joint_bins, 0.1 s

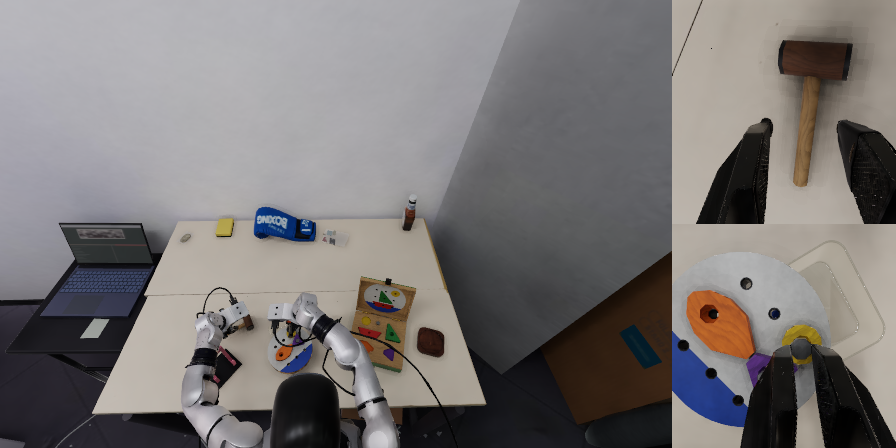R joints -105 -4 77 57 38 45 65, 331 93 126, 0 40 -92, 100 -2 -1, 11. L joints -55 58 -33 35 1 26 -62, 377 296 74, 43 -12 -90, -79 -54 -30, 36. Camera -62 -44 1023, 69 -2 -73, -3 -100 0

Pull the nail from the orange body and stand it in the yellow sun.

128 127 128 126 129 129 127 0 128 128 128 128 128 128 128 113
